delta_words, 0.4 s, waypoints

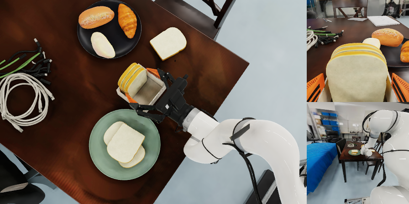R -69 1350 419, -78 17 60, 61 0 79, 119. Camera 1429, 0 97 25, 100 0 0

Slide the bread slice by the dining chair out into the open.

R right 3 up 35 near 2 tipnear 2 cw 1 tipright 2 open 23
